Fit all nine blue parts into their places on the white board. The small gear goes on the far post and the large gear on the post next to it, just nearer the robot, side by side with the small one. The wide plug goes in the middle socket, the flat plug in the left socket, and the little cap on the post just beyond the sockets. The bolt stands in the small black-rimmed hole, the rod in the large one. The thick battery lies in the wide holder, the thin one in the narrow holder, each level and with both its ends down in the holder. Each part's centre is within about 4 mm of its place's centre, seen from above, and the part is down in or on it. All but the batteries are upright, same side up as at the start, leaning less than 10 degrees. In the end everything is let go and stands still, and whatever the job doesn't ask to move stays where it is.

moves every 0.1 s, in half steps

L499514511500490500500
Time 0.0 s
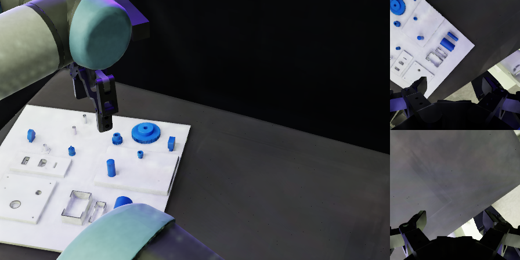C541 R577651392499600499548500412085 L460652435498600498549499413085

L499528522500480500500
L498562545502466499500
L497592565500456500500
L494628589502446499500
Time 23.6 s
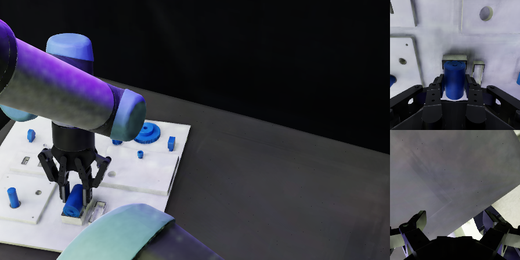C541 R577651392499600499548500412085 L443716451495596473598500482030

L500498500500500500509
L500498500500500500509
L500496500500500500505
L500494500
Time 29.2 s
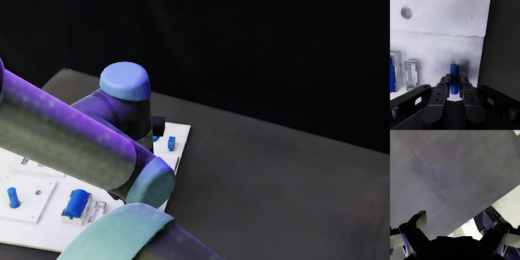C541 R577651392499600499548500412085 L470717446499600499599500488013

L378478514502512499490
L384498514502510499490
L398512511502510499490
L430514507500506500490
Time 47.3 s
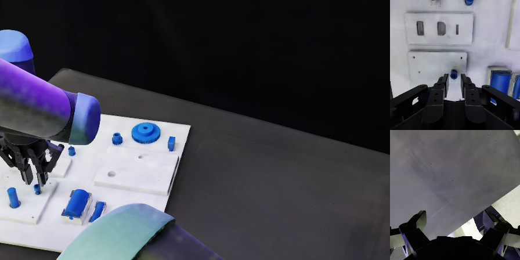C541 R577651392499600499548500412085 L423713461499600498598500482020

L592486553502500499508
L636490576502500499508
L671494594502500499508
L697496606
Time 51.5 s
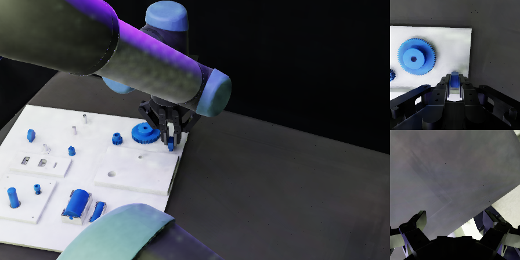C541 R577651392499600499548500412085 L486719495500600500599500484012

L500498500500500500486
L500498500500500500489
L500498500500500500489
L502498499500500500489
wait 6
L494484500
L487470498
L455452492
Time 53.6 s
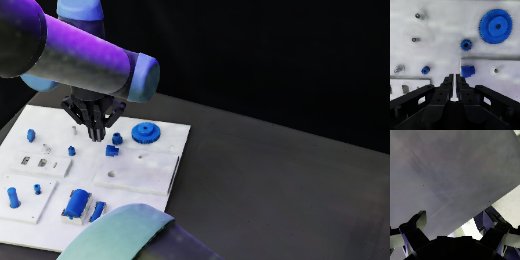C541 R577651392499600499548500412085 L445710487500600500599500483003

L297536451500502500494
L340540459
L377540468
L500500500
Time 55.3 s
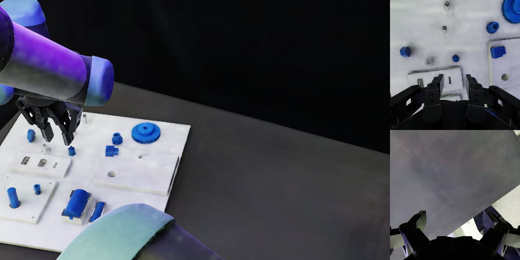C541 R577651392499600499548500412085 L431707484509599506594494466035

L547494507532576464500
L547498507535582459500
L546500505536586458500
L546500505538588456500
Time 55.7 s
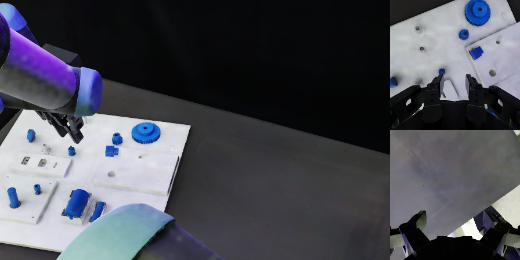C541 R577651392499600499548500412085 L437706486528595514576486436035

L546502504538590456500
L546502504538590456500
L546502504536588458500
L546502505535584459500
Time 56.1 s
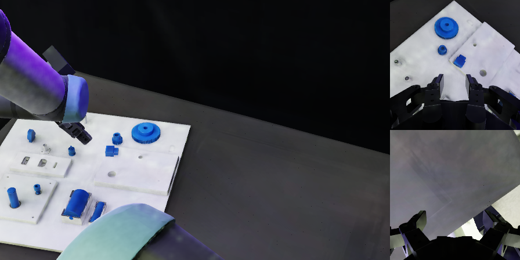C541 R577651392499600499548500412085 L443706486550586512544487411035

L546500505535580461500
L544500506530572464500
L544502506529566467500
L544508506521550474500
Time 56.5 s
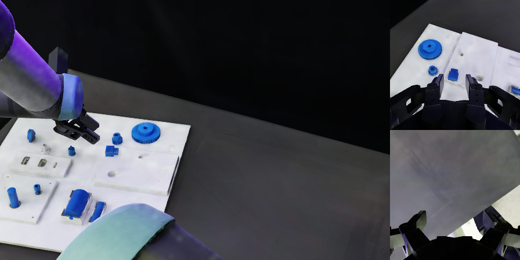C541 R577651392499600499548500412085 L448706487565575505513495401035

L545514508515534482500
L536522507509520489500
L529530505504512494500
L518526502501506497500
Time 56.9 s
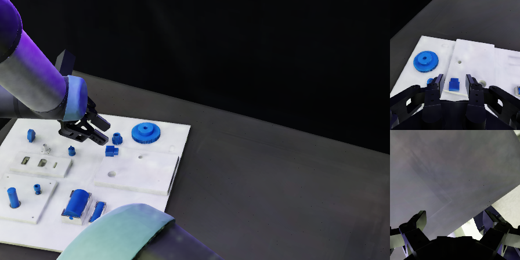C541 R577651392499600499548500412085 L453708488570571501501500400035

L511522502
L506514500
L504510501
L502506499
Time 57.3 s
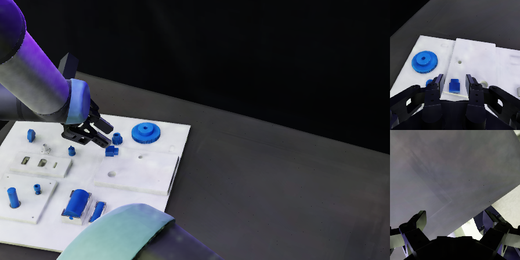C541 R577651392499600499548500412085 L454709488570571500500500400035

L502506499
L500504500
hold
hold
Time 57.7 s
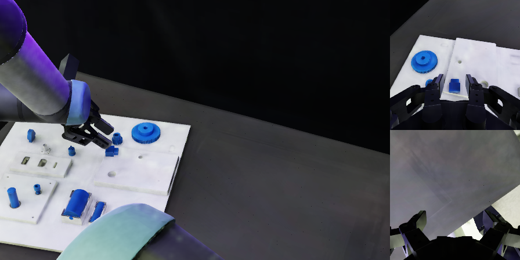C541 R577651392499600499548500412085 L454710488570571500500499400035

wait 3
L498510501502502499500
L498520501502504499500
L498530501
L498538501
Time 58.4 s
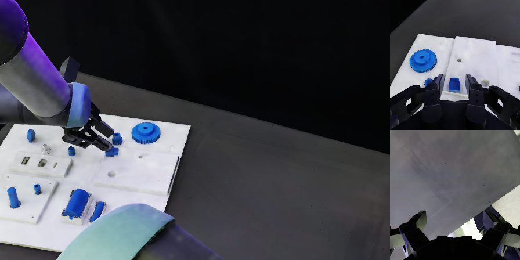C541 R577651392499600499548500412085 L454712488570571499499500400035

L498538501
L498538501
L498528501
L497520499
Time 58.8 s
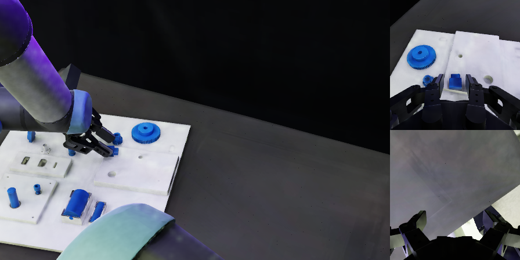C541 R577651392499600499548500412085 L454716488570571499498501400035

L497512499
L497506497
L497504497
L497502497
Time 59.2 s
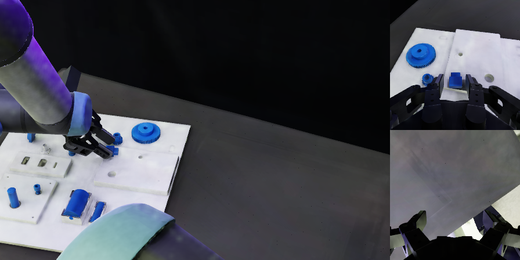C541 R577651392499600499548500412085 L454717488570571499498501400035

hold
hold
hold
L502500499500500500465
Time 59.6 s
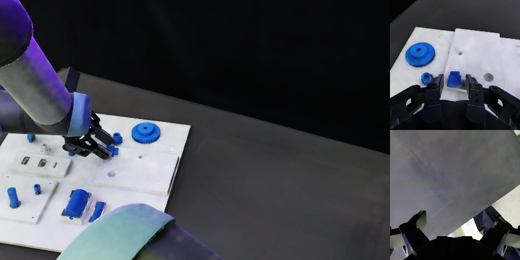C541 R577651392499600499548500412085 L454717488570571499498500400035

L502500499500500500465
L503500501500500500465
hold
L503482501500500500479
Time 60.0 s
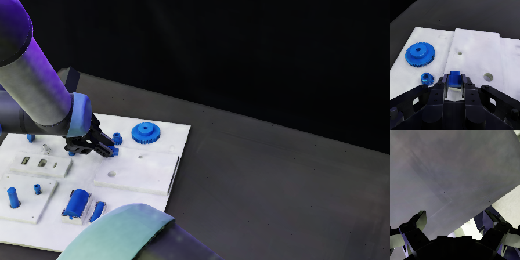C541 R577651392499600499548500412085 L454717488571571499499500400019

L501466502500502500481
L501444502500502506481
L499426504502502512481
L496432508504504530490
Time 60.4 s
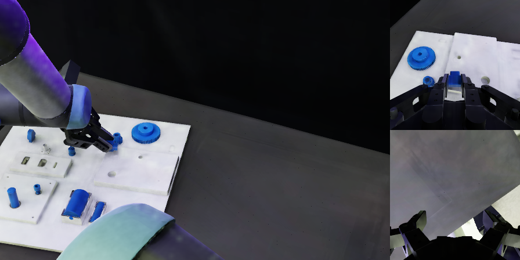C541 R577651392499600499548500412085 L454712488569572498498500400019

L491442511505504547490
L488458515507506565490
L484470516509506577490
L483480518511508589490
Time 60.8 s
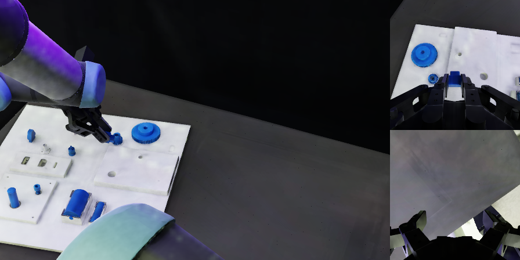C541 R577651392499600499548500412085 L452708489550587499495501400019

L481484519512508597490
L480486522515510605490
L480486522514510609490
L480486522515510611490
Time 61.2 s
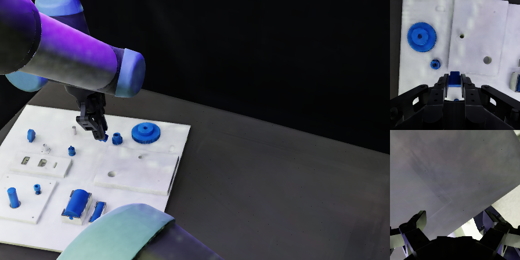C541 R577651392499600499548500412085 L450708490509600501491502400019

L481484524515510611490
L481484524515510607490
L482486523515510605490
L484490522514510597490
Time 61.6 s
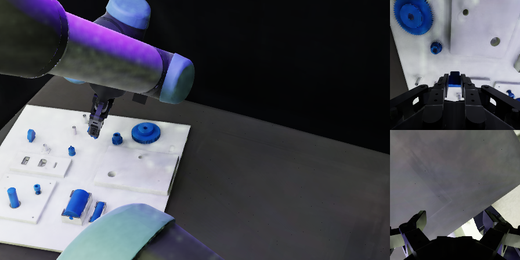C541 R577651392499600499548500412085 L447707492464593506486501401019

L488494521512510591490
L490506520511510575490
L492518520508508561490
L497530516505506540490
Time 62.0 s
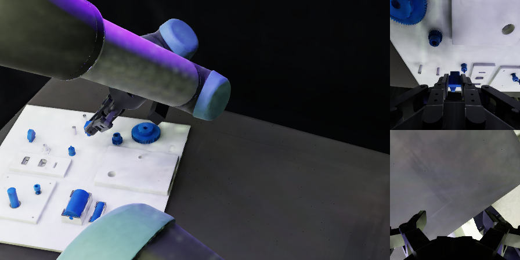C541 R577651392499600499548500412085 L446708494436576512482500402019

L498540511504504524490
L501546508503502514490
L502550506502502506490
L501548504
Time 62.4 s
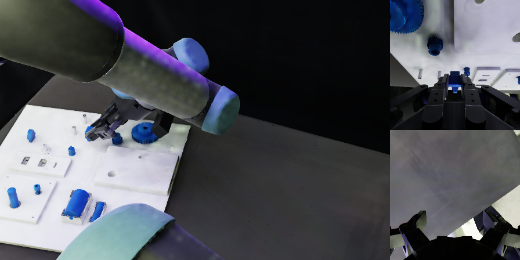C541 R577651392499600499548500412085 L445714495431571513481500402019

L501546502
L500532500
L500522500
L500512500
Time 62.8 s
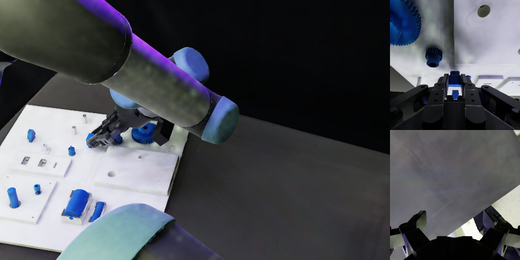C541 R577651392499600499548500412085 L445718495431571514481500402019

L500506500
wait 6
L500502500
L502504499
L502506499
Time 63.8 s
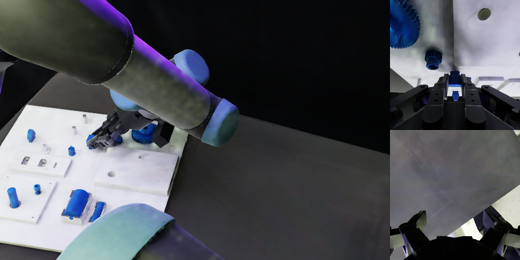C541 R577651392499600499548500412085 L446719495431571514481500402019

L502506499
L502504499
hold
L500502500501498502516
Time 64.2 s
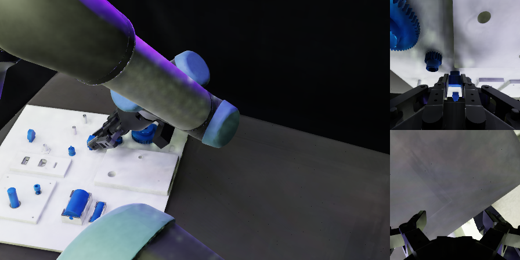C541 R577651392499600499548500412085 L446719495431571514480500402019

L500500500501498502516
L500500500501498502516
L500500500500500500516
L508490499500500500509
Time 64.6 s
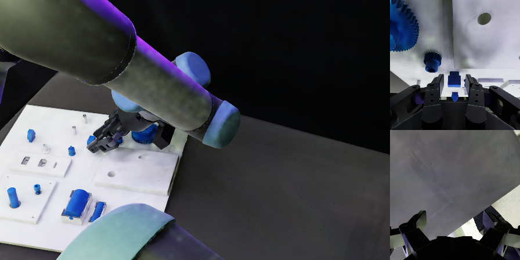C541 R577651392499600499548500412085 L446719495430570514481500402035

L518480498
L522472497
L523464499501498497500
L516464499506484492500
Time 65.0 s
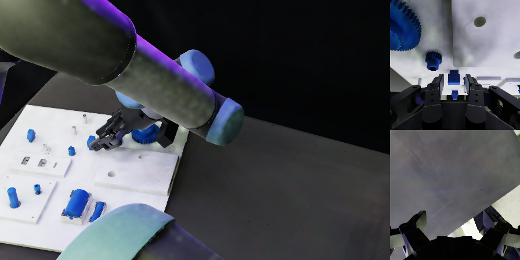C541 R577651392499600499548500412085 L447717495430570513481500402034

L511466501510472486500
L504468501516456478500
L501470502520444472500
L496472501524434466500
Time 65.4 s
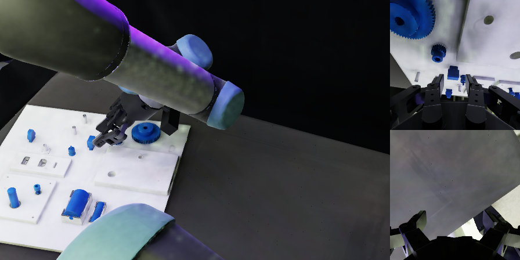C541 R577651392499600499548500412085 L448714494434575506497506400034

L496474501525426462500
L494474502528418459500
L494474502529412456500
L495474504531408454500
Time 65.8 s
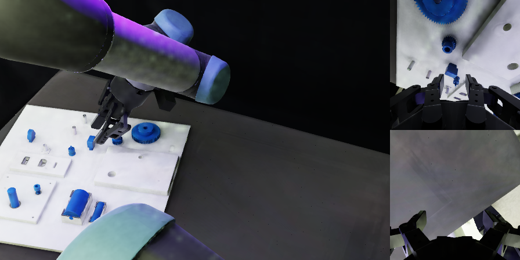C541 R577651392499600499548500412085 L448712494446584495531514406034

L495474504533406453500
L494476506533406453493
L490478508533406453493
L488484508531408454493
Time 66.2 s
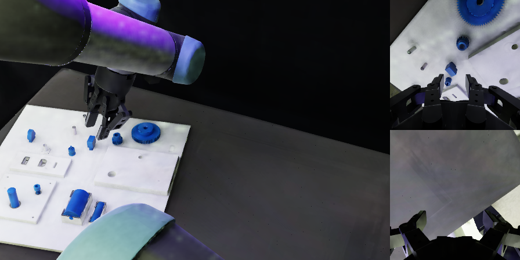C541 R577651392499600499548500412085 L447710494467594490567516428031

L485490507531410456490
L485496507528416459500
L484502508527420461500
L483504506524430464500
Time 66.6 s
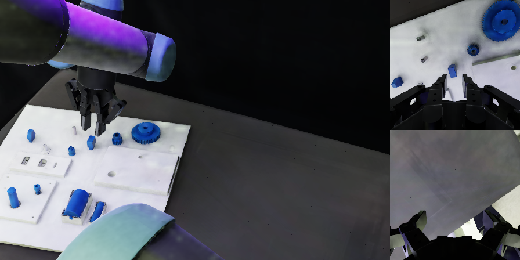C541 R577651392499600499548500412085 L445711495487599493590509458024

L485506505523436467500
L489502504517454475500
L492498503511470483500
L494496502508484491500
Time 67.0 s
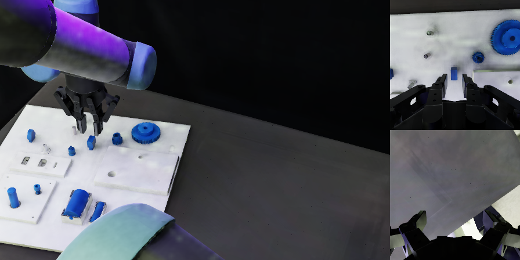C541 R577651392499600499548500412085 L444712496498600498598501478024

L496494501504492494500
L496494501
L498494501
L498494501
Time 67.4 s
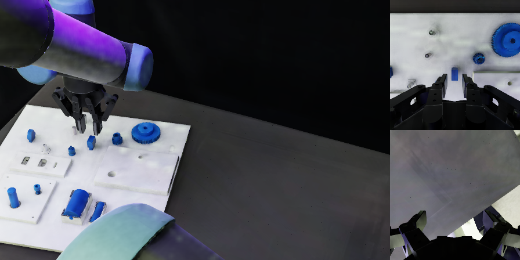C541 R577651392499600499548500412085 L444711496500600500598500481024

L498496501
hold
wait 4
L502512499
L502524499
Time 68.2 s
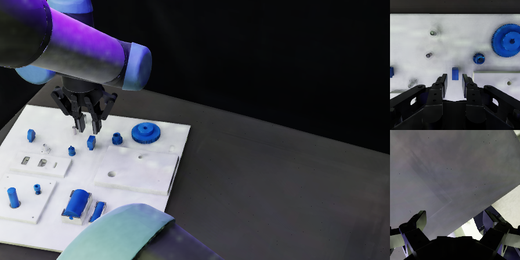C541 R577651392499600499548500412085 L443711496500600500598500481024

L502536499499500503500
L502546499
L501546497
L501542497
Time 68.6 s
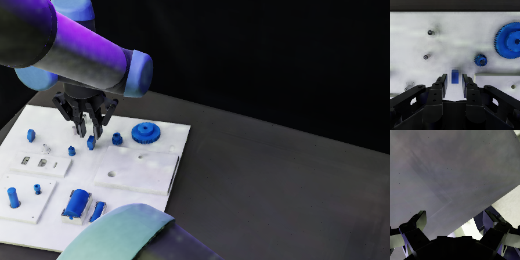C541 R577651392499600499548500412085 L443715496500600500598500481024

L501532497
L502522499
L502514499
L502510499
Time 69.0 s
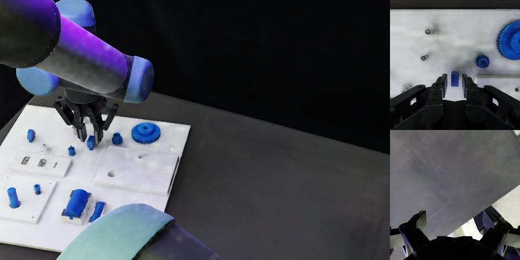C541 R577651392499600499548500412085 L443717496500600500598500481024

L502508499
L501506497
L499506498
L499504498
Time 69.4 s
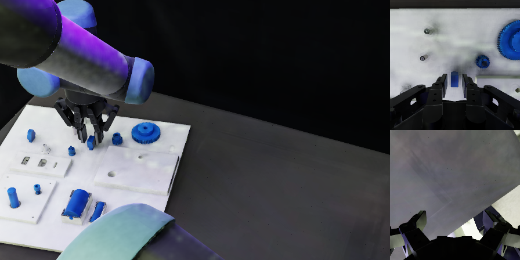C541 R577651392499600499548500412085 L444718496499600500598501481024

hold
hold
hold
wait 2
L501498502500498500476
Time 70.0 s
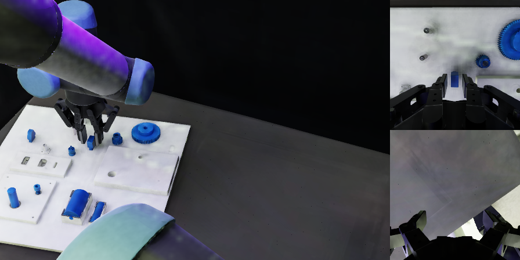C541 R577651392499600499548500412085 L443719496499600500598501481024

L501498502500498500476
L501498502500500500476
hold
L500498500500500500489
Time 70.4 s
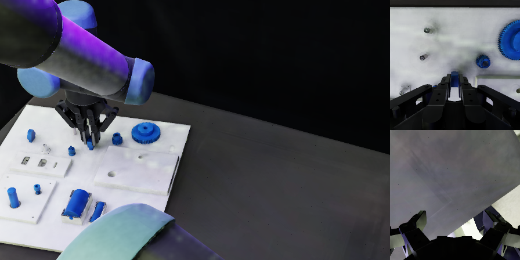C541 R577651392499600499548500412085 L443718496499600500598501482011

L501498502500500500489
L501498502500500500489
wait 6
L499486498
L499472498
L497452497
L495436497
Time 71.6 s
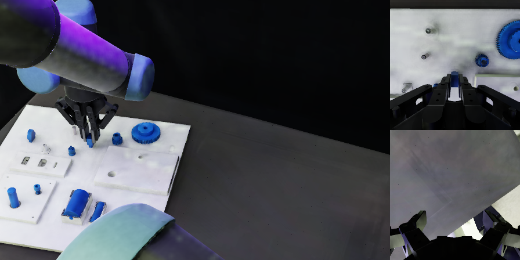C541 R577651392499600499548500412085 L443716496499600499598501482011

L473444484
L452458470
L414476447
L383490428
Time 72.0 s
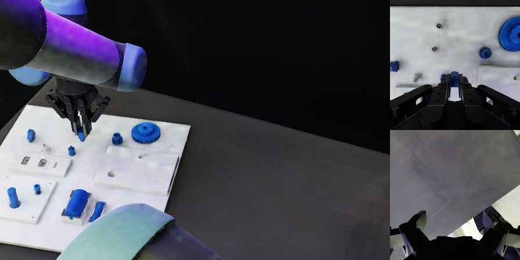C541 R577651392499600499548500412085 L438710493499600499598501482011

L374512422
L376530422
L405536439
L431536454
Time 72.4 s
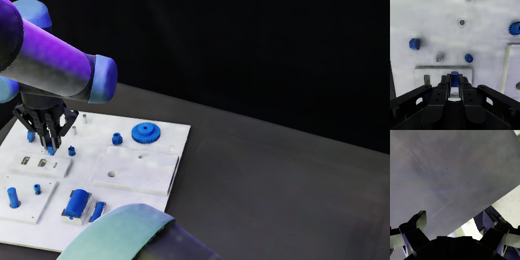C541 R577651392499600499548500412085 L425713484499600499598501482011

L459526472
L475516483
L486510490
L492506494
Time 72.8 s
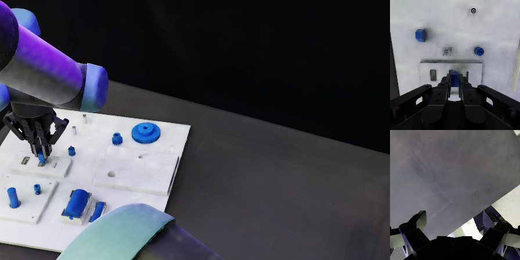C541 R577651392499600499548500412085 L421715482499600500598501482011

L494506496
L496504495
L496504495
L499504496
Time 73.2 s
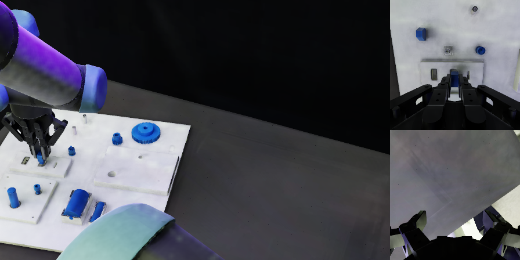C541 R577651392499600499548500412085 L420715481499600500598501482011

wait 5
L498502501
L498504501
L498508501
L498512501
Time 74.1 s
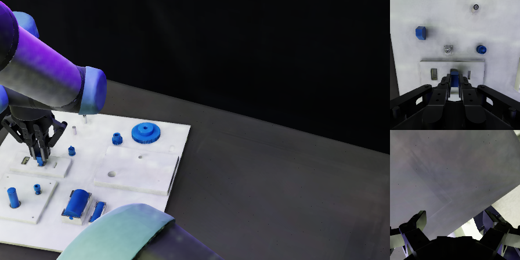C541 R577651392499600499548500412085 L420716481499600500598501482011

L498512501
L500512500
L500512500
L500510500
